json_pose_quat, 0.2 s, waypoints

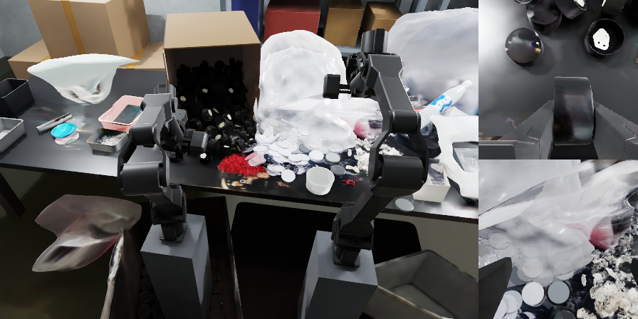R 354 -228 271, 75 -1 -66, 0 -100 2, 86. L 223 267 106, 43 0 -90, -2 -100 -1, 20. Camera -485 -30 714, 75 12 -65, 16 -99 0
{"right": {"position": [0.354, -0.228, 0.271], "rotation": [0.007, 0.910, 0.004, 0.414], "gripper": 0.086}, "left": {"position": [0.223, 0.267, 0.106], "rotation": [0.002, -0.976, 0.010, -0.219], "gripper": 0.020}}

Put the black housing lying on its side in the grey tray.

{"left": {"position": [0.230, 0.273, 0.111], "rotation": [0.002, -0.976, 0.007, -0.218], "gripper": 0.014}}
